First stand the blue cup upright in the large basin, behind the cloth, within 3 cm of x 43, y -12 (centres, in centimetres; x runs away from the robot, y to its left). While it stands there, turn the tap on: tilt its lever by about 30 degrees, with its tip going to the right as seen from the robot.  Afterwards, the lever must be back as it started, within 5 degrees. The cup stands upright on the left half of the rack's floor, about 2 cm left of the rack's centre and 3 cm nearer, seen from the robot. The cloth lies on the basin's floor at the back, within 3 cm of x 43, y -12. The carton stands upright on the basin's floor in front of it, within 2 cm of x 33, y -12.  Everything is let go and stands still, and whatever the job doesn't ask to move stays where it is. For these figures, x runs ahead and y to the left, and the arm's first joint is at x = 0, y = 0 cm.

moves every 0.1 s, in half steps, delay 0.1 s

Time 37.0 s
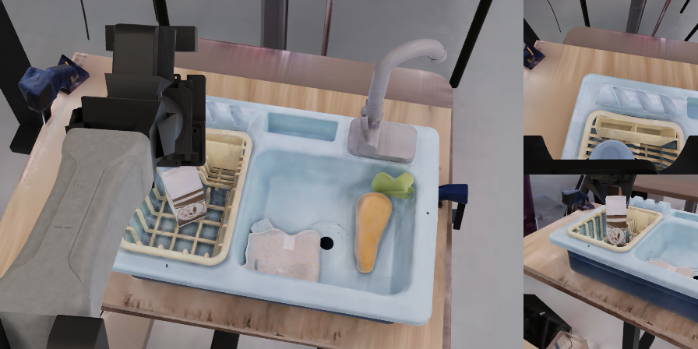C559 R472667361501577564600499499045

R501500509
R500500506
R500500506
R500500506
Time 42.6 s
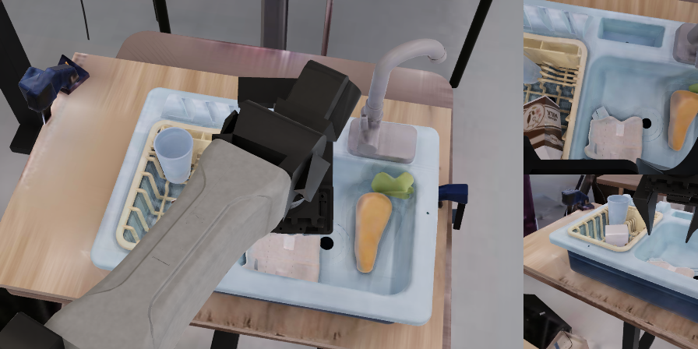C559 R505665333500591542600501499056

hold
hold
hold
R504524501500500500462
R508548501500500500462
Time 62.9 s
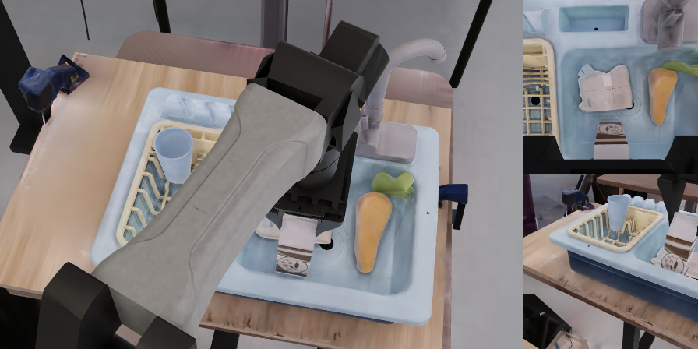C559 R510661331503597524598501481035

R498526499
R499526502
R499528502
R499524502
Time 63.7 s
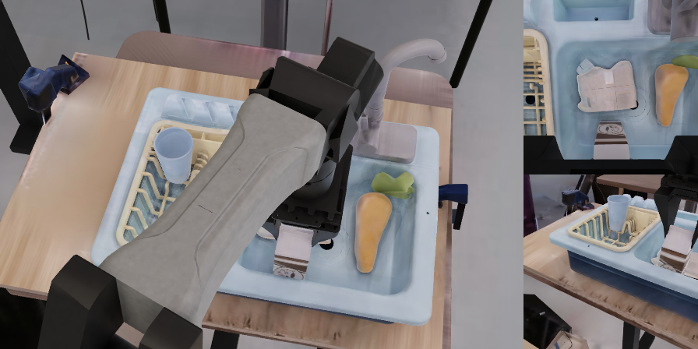C559 R510666330502598521598502481035

R503504503508500497500
R505502504505500498500
R504502506
R504502506
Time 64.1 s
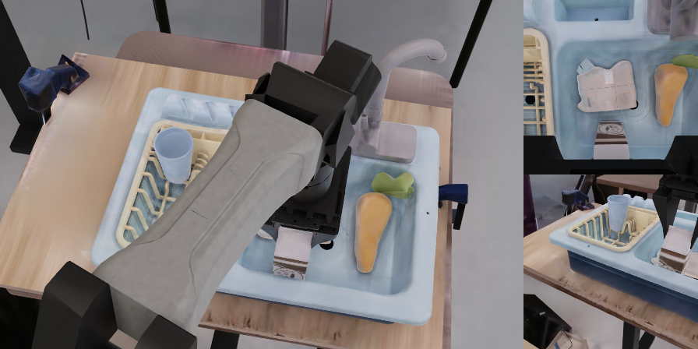C559 R509666330503597523598501481035

R504502506
R504502506
R504502506
R502502505
R502502505
R502502505503498499525
R502502505503498499525
R500500500500498500517
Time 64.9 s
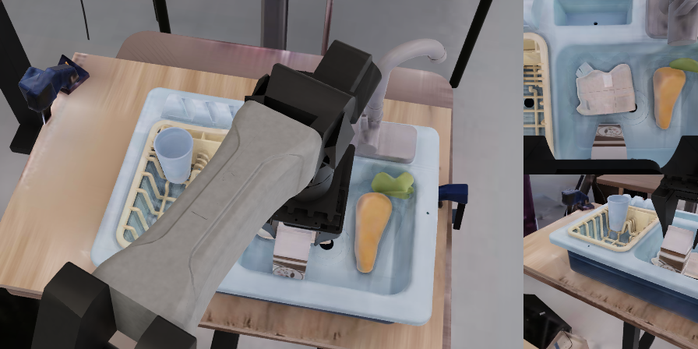C559 R511667332505596526598500481063

R494498489
R491498486494500504500
R491498486494500504500
R491498484494500504500
R496494509494500504500
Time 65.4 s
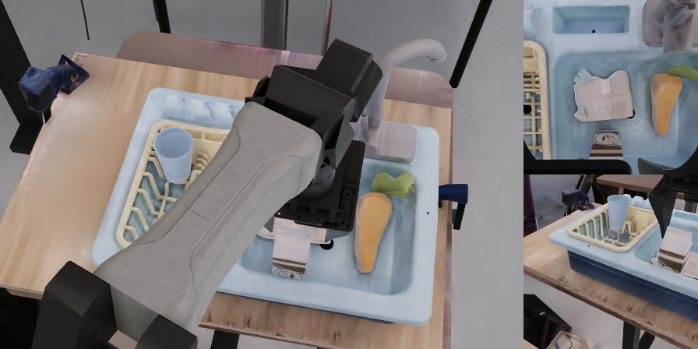C559 R511667332505596527598500481060

R500490539495500502500
R508492572497494501500
R507500591500490500500
R500504560497494501500
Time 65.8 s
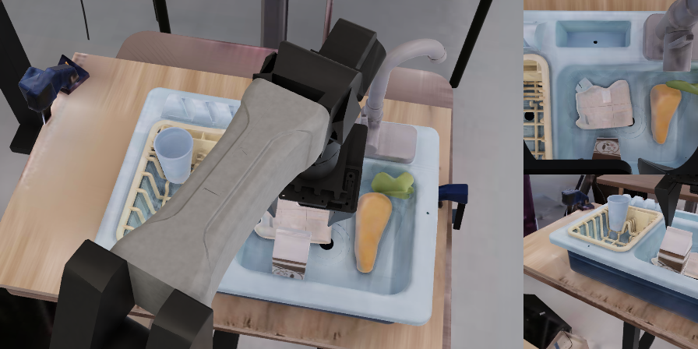C559 R512665341504596526599500484060

R493524534497490503480
R492538516495488502480
R493552512497484503460
R494570510497482501474
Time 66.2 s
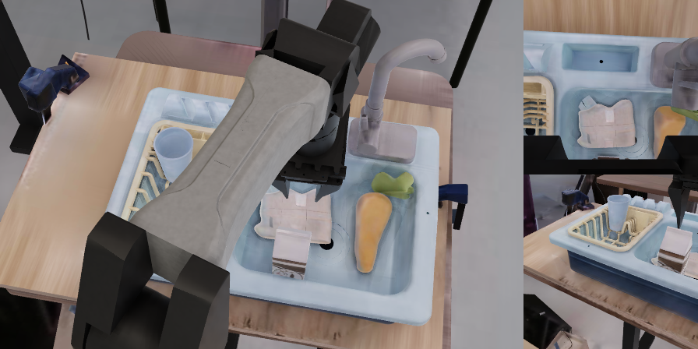C559 R512668345503597525599500488027

R496560511499486502479
R499552519502490501500
R502542527507492498506
R501538526507494498500
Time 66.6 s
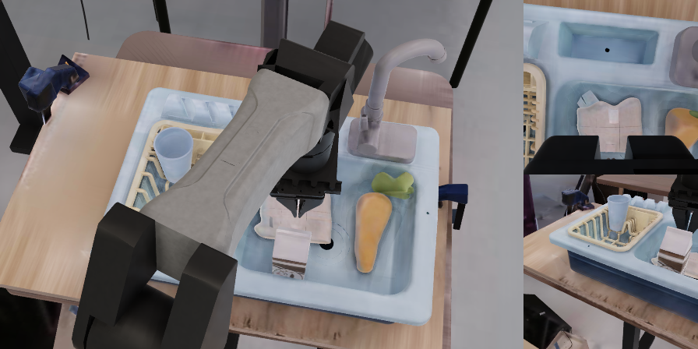C559 R512675343501597522600500492002

R498540521506494500500
R498536521506496500500
R498536521506496500500
R498528521506496500500
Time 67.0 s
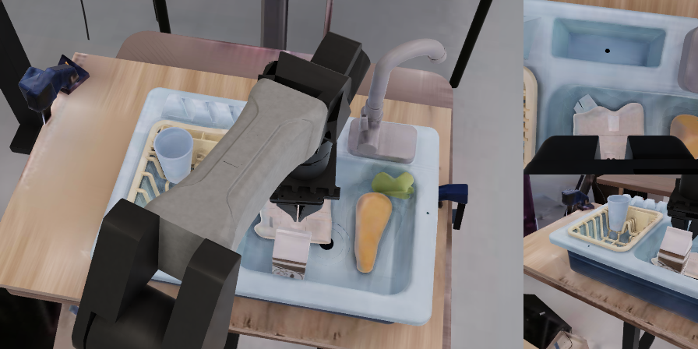C559 R511679343501597522600500493002

R498526521506496500500
R498526521506496502500
R497532518
R496532516
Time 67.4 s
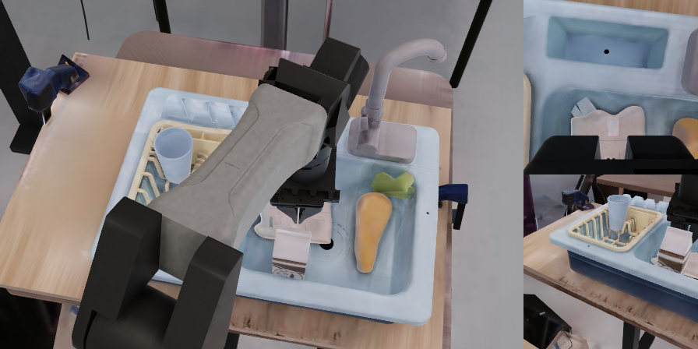C559 R512681344502597524600500493002

R496530516
R497524514
R498520516
R496518516
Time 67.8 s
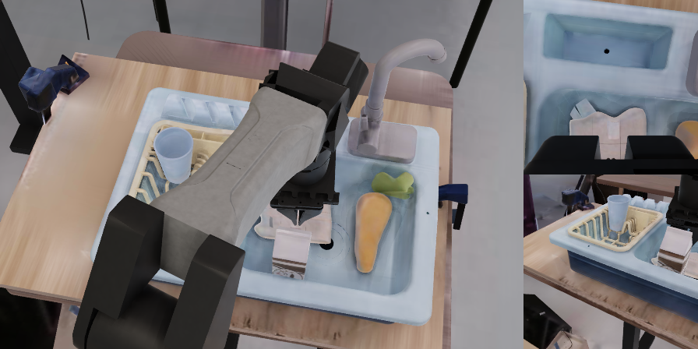C559 R512682344502597523600500493002

R497518514
R496516511
R497512507
R496506505
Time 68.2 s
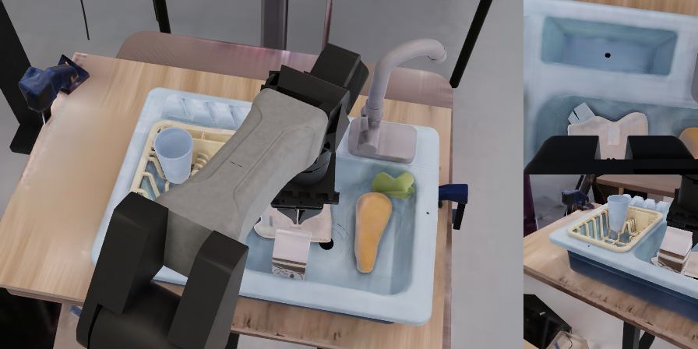C559 R512684345501597524600501494002

R496504505
R497502503
hold
hold
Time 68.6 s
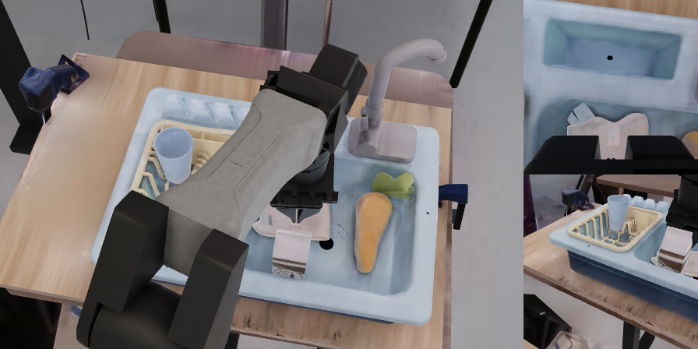C559 R511684346500597525600501495002

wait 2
R507500505
R509500510
R514498514
R517498517
R520498521
R523498524
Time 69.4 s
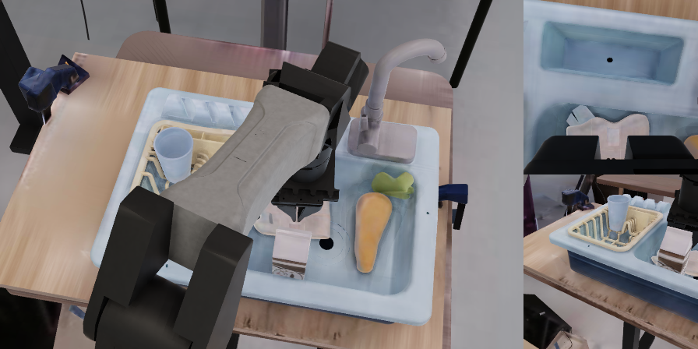C559 R512685347499597523600502495002

R525498523
R521498517
R519498512
R517498511
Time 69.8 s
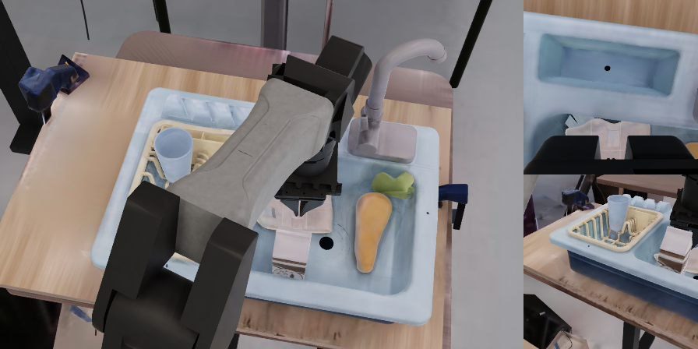C559 R512685349499597524600502495002

R517498511
R517498511
R517498511
R513498510
R510498506
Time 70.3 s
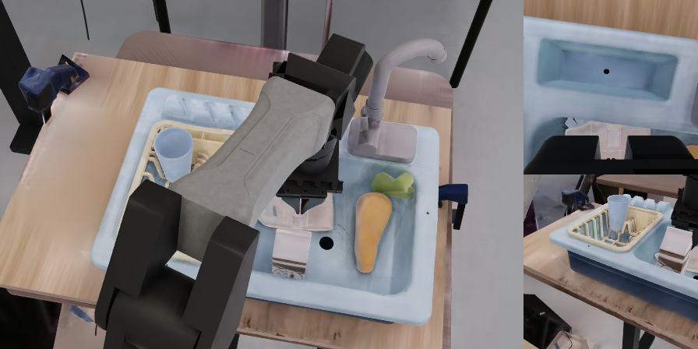C559 R513685350499597524600502496002

R509498504
R509498504
R508498501
R506498500
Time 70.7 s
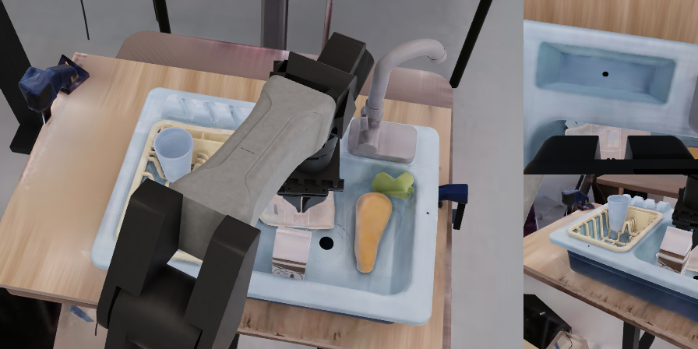C559 R513685350499597524600502496002

R506498500
R506498500
R504498500
R504498500
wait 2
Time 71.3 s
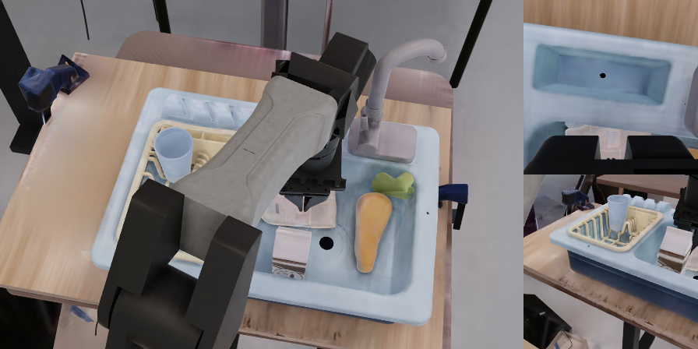C559 R514685350499597525600502496002

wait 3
R499470497501500498500
R498442495503500499500
R482400497507502498519
R461368491511502500519
R422358484512504503530
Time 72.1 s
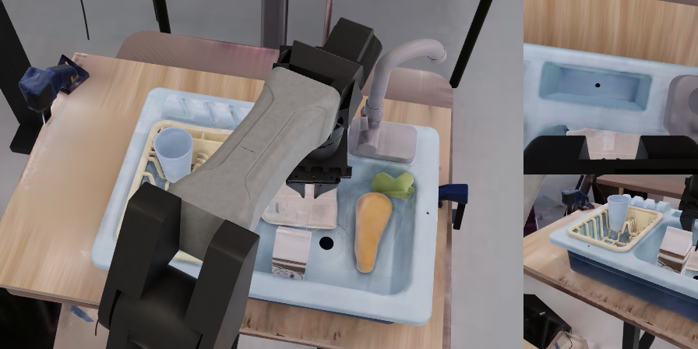C559 R516677354502595530600499496024

R426384475507504503519
R400380480509504504511
R393406483509506504506
R384426482509508506509
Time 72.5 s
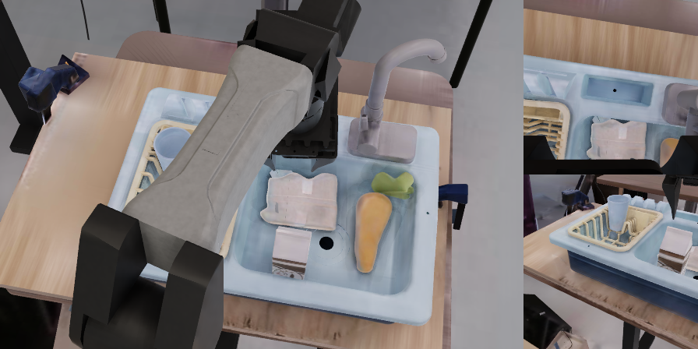C559 R508665355503593536600499496044

R381440479507508505505
R411460474503510503500
R418472479503510503508
R423480483506512502509
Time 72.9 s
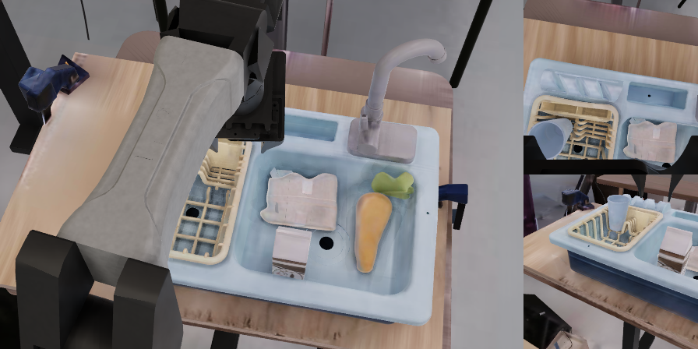C559 R493659357501592540600500498053

R423480483506512500500
R426474486508510501500
R445468487509508499500
R456468485509510499505
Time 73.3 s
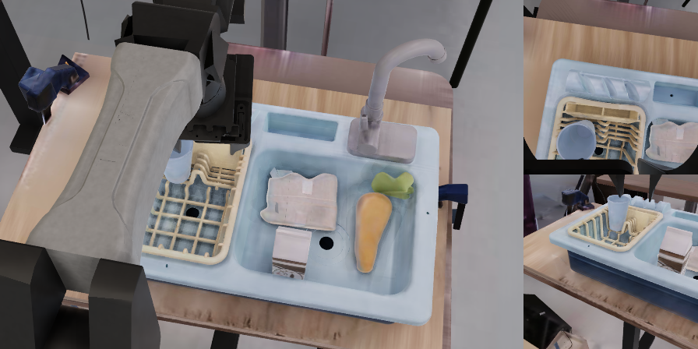C559 R482660358501591542600500496059

R462472481506510500505
R463474479504508500500
R461476478504506501500
R464476477504506501500
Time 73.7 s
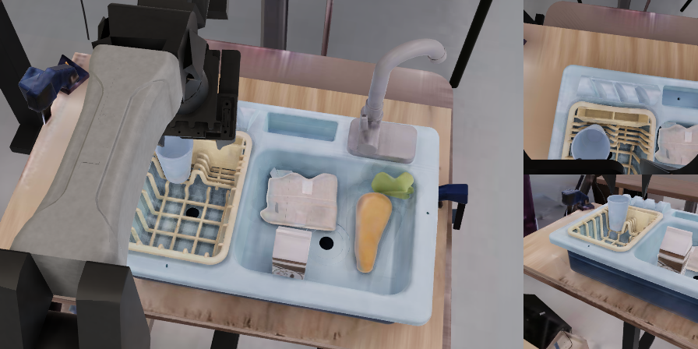C559 R478660359502590544600500495065

R467476474504506501500
R467474474504506500500
R469472475504506500500
R473472475504506500500
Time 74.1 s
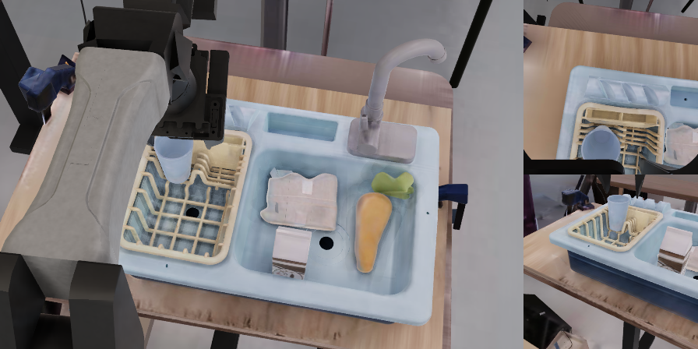C559 R476660359503590544600500494065

R480474475504506501500
R485476473502506501500
R487476473
R487476473
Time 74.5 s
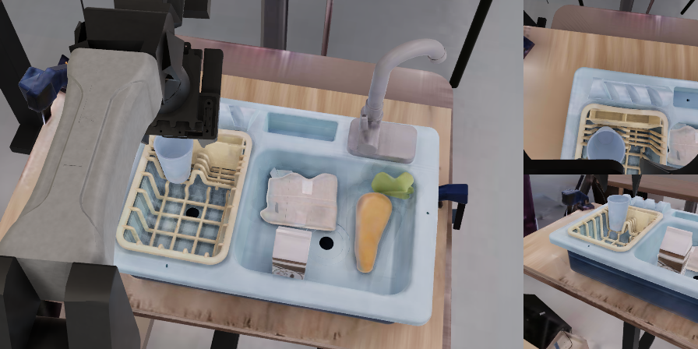C559 R475660359503589545600500494065

R485476473
R486478475
R491484479
R496496483
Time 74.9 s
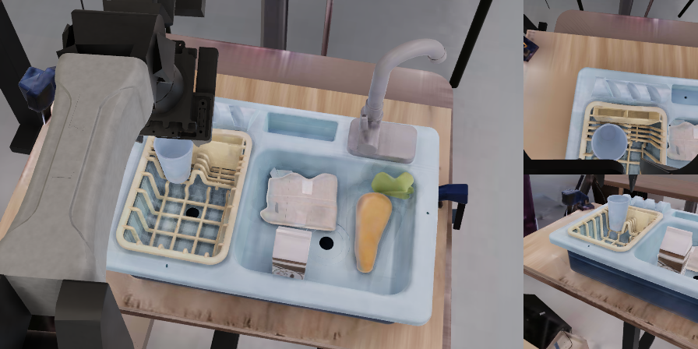C559 R473656358504588548600500492065

R499508487493500502500
R500512489493500502500
R501510492
R500508496
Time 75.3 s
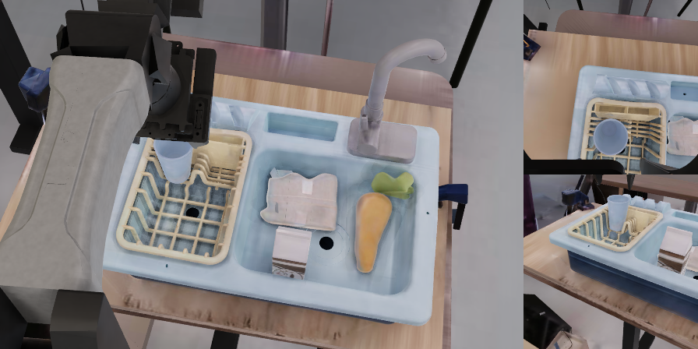C559 R473656356504588547600500491065

R500504500
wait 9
R500516511501500503500
R502528516502500505500
R502530518502498507500
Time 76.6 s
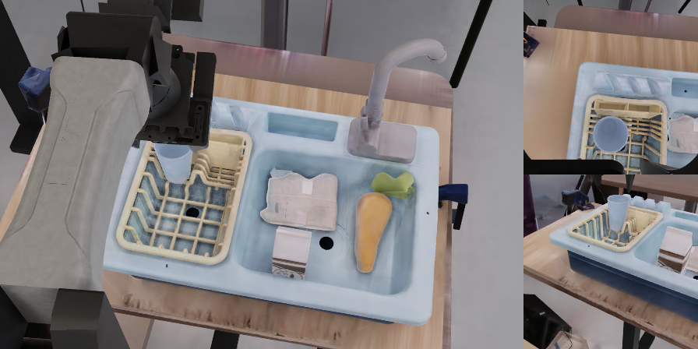C559 R473657356504589546600500491065

R500538522502498507500
R501538524502500505500
R503540525
R502532522
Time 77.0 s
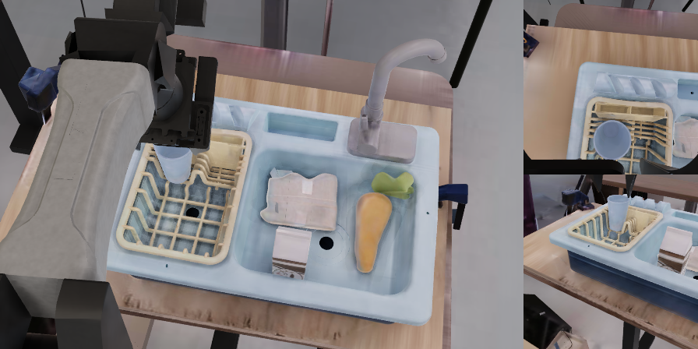C559 R472661357502589545600502492065

R502530522
R502528522
R501530520
R501534520
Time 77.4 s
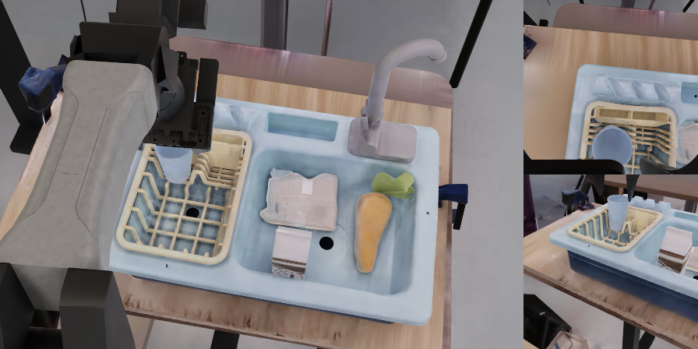C559 R473663359502589546600502492065

R502532518
R500526515
R501520513
R500518511
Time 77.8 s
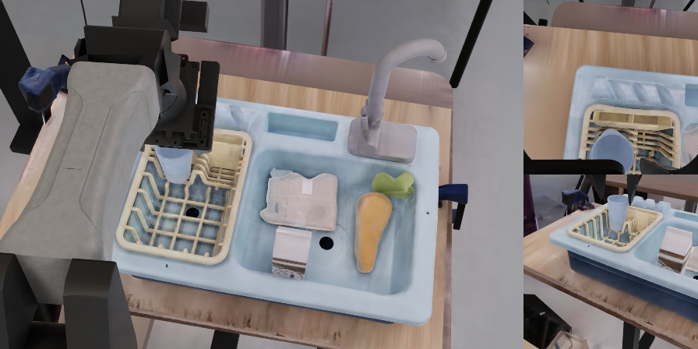C559 R473664360502589546600502492065

R500516511
R500518511
R501516509
R502510505
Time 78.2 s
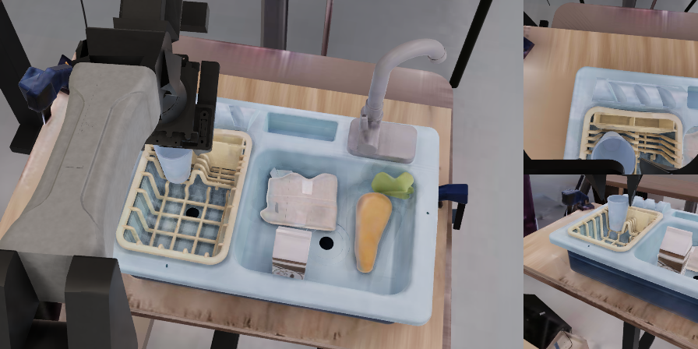C559 R472666361501589546600502492065

R501504503
hold
hold
hold
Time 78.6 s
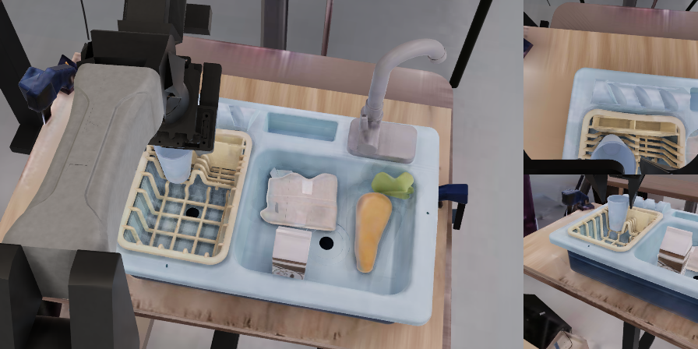C559 R473667361501589546600503492065

hold
R501498498499500502474
R501498498499500502474
R501498498500500500487
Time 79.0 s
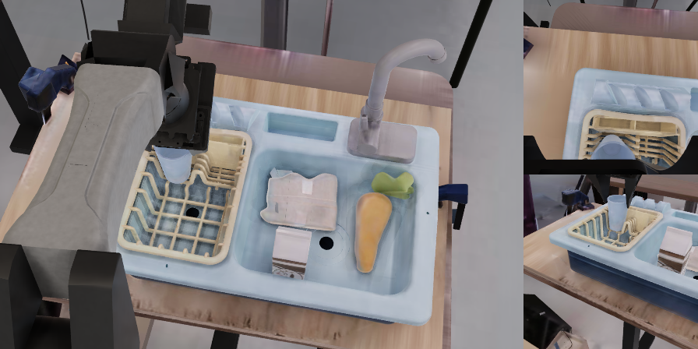C559 R473667361501589546600503492048

R501498498500500500494
R501498498500500500494
R501498498500500500494
R495490479499500497504
R493480458
R488484437500500496500
R487486424498500493500
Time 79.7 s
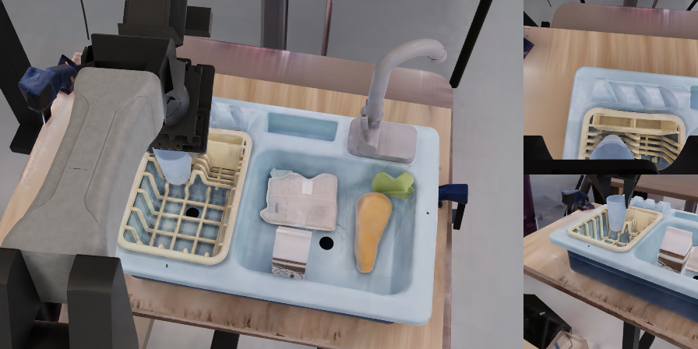C559 R472667358500589546600504492045

R488488431499500491500
R490488449501500492500
R494490467504500491500
R499490476506500491500
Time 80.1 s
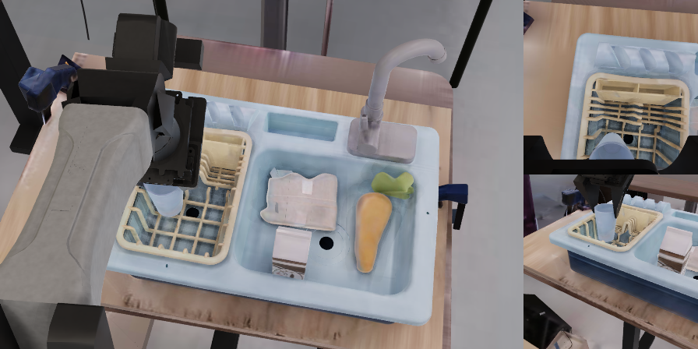C559 R470669348500590543600503492045

R501490486508502490500
R500484494510502491500
R502484501512500492500
R501490503512500492500
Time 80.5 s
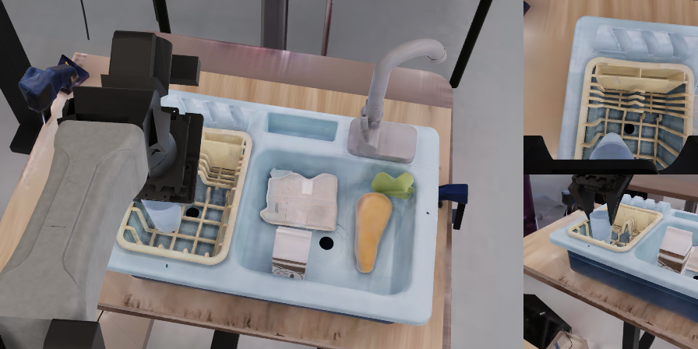C559 R470670345501591542600503492045

R501496503509500493500
R501500503507500492500
R503500503507500492500
R503498503505500493500
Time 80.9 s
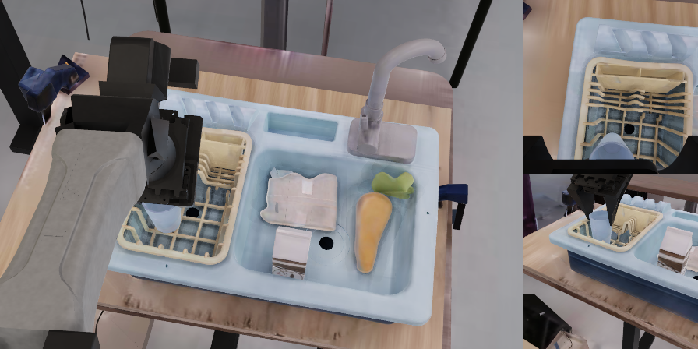C559 R470670345501590544600503492045

R503498503505500493500
R501498503503500493500
R503498503503500493500
R503498503503500493500
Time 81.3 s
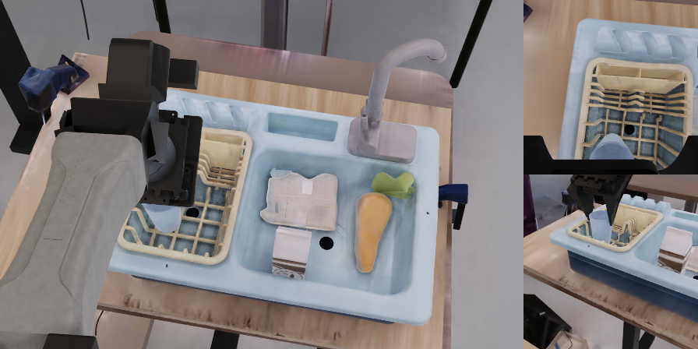C559 R470670345502589545600502492045

R503500503502502494500
R504500501
R504500501
R504500501
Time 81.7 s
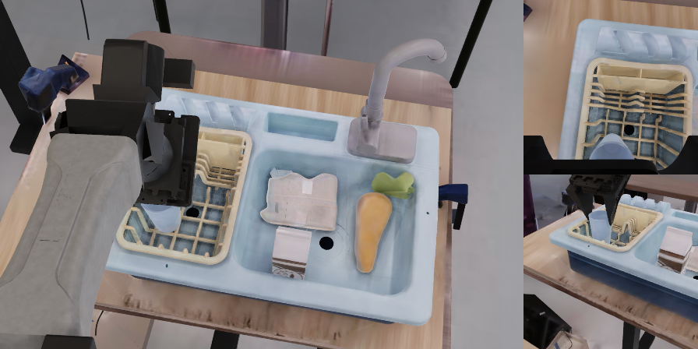C559 R470670345503589545600501492045

R504500501
R504500501
R504500501
hold
hold
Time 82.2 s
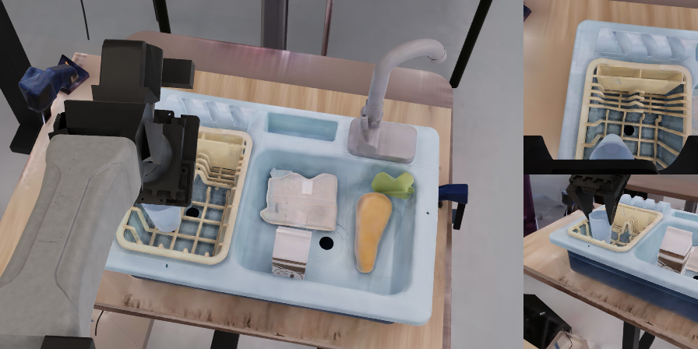C559 R470670345504589546600500491045

hold
hold
R503500499500498500515
R501500498500498500515
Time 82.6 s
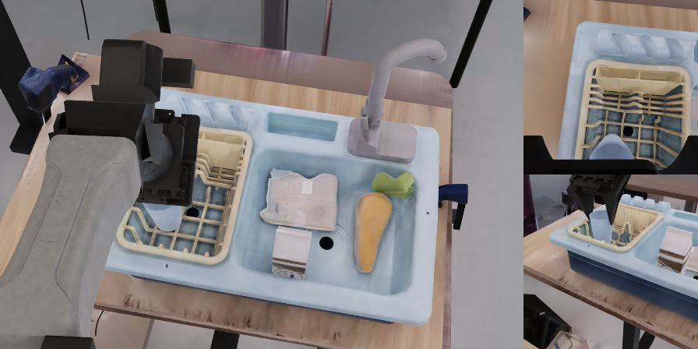C559 R470670346504589546600500491047

R499500497500498500511
R494496498
R496494500
R496494500
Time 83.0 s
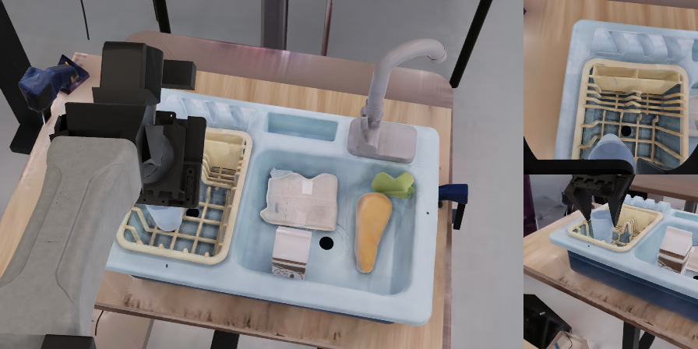C559 R471671345505589546600499491059

R496494500
R494474489
R494452476
R509420456499502502509
R522392440501504503509
R543380433501508503508
R562388425499514504500
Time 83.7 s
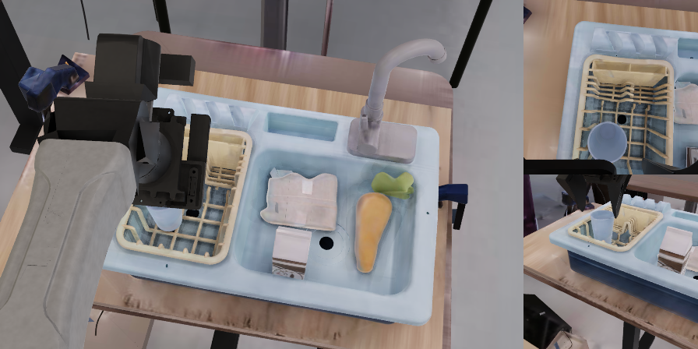C559 R474659340507588548599498488069

R559416427494512504505
R544438431491508505500
R516464448491500507500
R499476465493496506500
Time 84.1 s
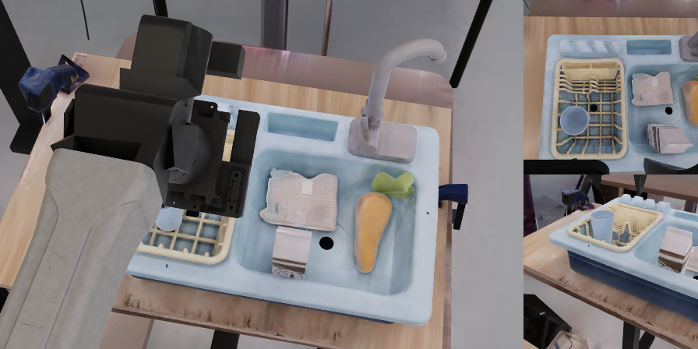C559 R484649332512588546598497479074

R487482478497494507500
R488482487500496506500
R489480489500496504500
R490480492
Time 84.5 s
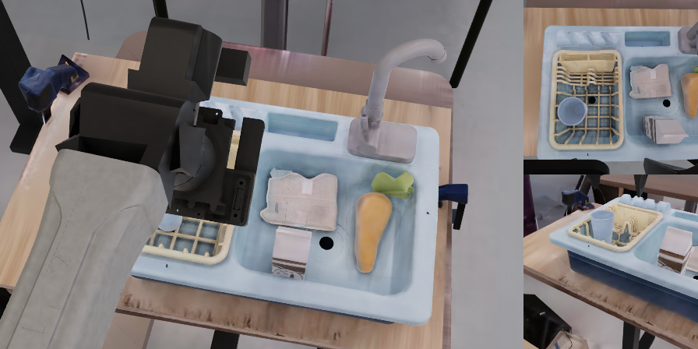C559 R484649330510589544598498481074

R494482493
R495488496
R497494497
hold
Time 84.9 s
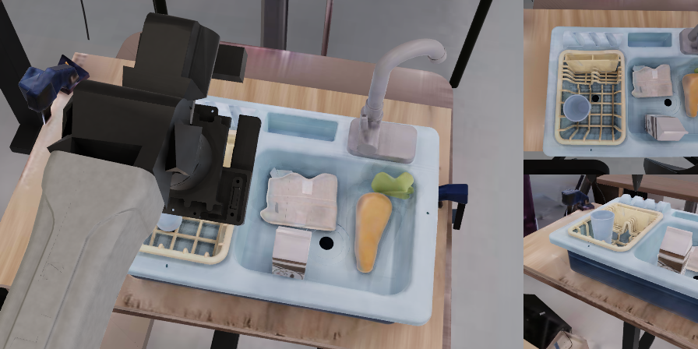C559 R483646329508589545598500482074

hold
hold
hold
hold
